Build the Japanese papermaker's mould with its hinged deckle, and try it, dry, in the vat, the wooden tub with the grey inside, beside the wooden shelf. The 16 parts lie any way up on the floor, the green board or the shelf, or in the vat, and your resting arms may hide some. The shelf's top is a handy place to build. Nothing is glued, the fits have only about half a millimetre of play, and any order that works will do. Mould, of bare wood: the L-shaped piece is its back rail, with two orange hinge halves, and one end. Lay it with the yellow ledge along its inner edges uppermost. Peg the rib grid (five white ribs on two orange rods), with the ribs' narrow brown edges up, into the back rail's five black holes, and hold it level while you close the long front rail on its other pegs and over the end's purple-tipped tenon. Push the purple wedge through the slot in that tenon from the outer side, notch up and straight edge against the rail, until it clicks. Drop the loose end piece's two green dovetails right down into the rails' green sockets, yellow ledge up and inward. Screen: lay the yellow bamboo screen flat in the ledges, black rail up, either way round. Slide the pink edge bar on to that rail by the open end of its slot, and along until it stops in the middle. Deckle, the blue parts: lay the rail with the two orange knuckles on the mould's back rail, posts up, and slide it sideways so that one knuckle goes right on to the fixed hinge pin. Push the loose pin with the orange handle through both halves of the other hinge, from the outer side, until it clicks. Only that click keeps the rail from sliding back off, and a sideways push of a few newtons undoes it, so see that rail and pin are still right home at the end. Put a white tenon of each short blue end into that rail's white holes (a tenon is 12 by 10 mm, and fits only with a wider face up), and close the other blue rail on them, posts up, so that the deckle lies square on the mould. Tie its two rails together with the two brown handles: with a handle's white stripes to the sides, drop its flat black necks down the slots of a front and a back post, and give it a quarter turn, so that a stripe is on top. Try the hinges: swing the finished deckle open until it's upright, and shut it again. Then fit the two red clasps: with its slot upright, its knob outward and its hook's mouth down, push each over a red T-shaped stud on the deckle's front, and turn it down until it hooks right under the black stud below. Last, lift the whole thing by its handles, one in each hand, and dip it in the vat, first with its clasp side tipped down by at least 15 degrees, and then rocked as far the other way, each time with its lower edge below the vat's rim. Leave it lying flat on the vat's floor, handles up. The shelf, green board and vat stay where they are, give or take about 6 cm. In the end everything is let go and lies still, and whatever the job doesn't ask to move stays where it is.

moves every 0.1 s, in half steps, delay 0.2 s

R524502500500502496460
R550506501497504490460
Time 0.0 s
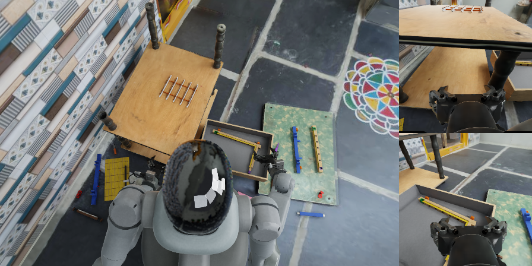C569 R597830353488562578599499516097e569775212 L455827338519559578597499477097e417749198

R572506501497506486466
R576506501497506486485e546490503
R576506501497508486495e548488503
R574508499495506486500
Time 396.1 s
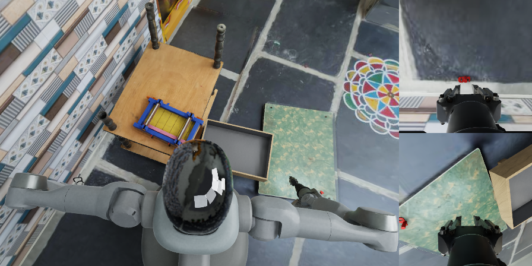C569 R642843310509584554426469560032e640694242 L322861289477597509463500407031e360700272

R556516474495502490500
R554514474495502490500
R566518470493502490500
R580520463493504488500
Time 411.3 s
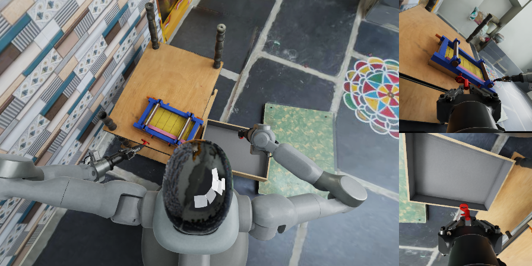C569 R558795365486588545401488494013e636720272 L438776340570539559566433466013e369660275

R431450516506486502490 L531486512499490488490
R455468511504492500490 L520490507499494492490
R451466511504490502490 L508496499
R445460512502488500490e487490547 L502500498
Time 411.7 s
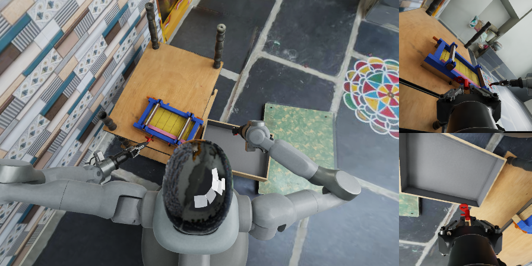C569 R548788367484587546401488488013e633722279 L443774342569534563563429469013e367662273

R433450514504486500490e482486557 Le495506486
R456472507504490500490 Le495506484
R456472505504490502490
R446462505504488500490
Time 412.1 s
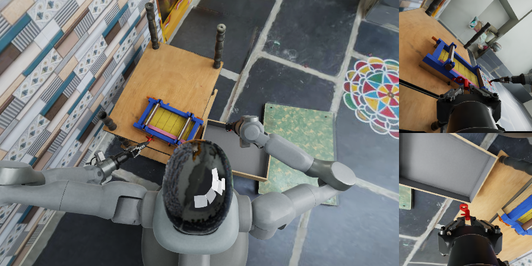C569 R539781370481586547402489481013e630721287 L443774342569534563563429469013e367663272

R433450510504486500490 L502502498
R452466507504490500490e485474541 L502502498
R456466509504492500490e486466539
R450466503504490498490
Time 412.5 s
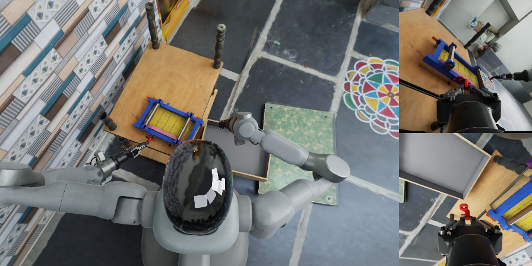C569 R529774371478585547404489474013e626720295 L443774342569534563563429469013e367663271

R436456508506486500490
R454470505502490502490
R456470505504492500490e480460537 Le497506488
R446462505504490498490e475448548 Le495506486
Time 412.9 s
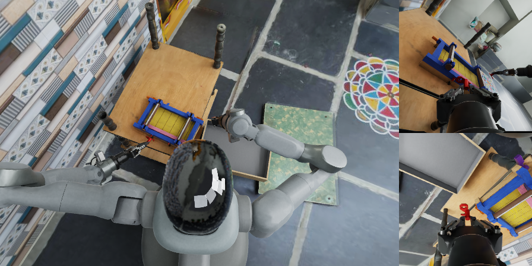C569 R520767372475585547406491467013e622715304 L443774342569534563563429470013e367663271

R434460502504488498490
R458476505504492500490
R452482501502490500490
R438480500502490498490e461456545
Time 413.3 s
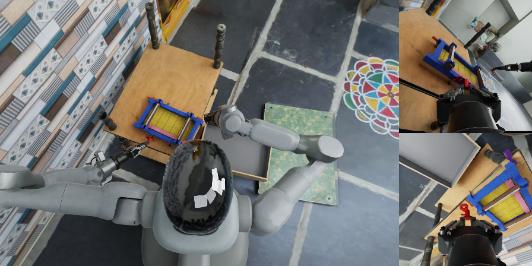C569 R510761373473583548408493461013e617708312 L443774342569534563563429470013e366664269

R422476499504488498490e449446555
R452490499502490498490
R450504495500490498490
R436508496500490496490e449474541
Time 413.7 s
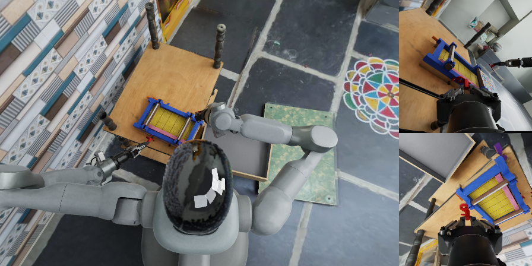C569 R499758373471583547411494455013e609702320 L443774342569535563563429470013e366664269

R421508493500488496490e435466548
R450506495500492496490
R453518493498494496490 Le497506488
R441526494498492496490 Le497506488
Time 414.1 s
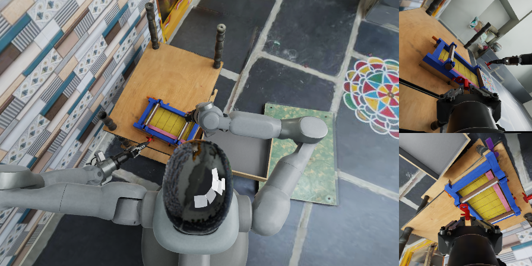C569 R488759372470584545413496450013e600699326 L443774342569535563563429470013e366664269

R429534490498490494490e434488534
R453524491498492496490e455478523
R461526492500494496490
R459534493500496496490
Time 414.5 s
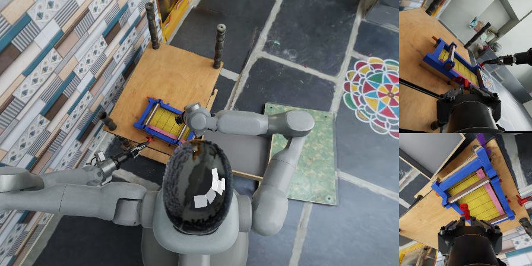C569 R478764371471585543416498446013e591698331 L443774342569535563563429470013e366665268

R455538487498494496490
R463532490498494498490
R476520496
R490520495e488496505
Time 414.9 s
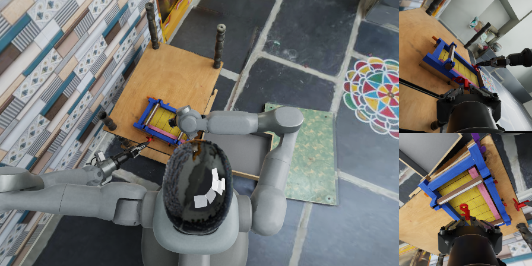C569 R471770370471586542417500444013e584698334 L443774342569535563563429470013e366665268

R496522496e494496502
R500520498
R498516498
R496516498
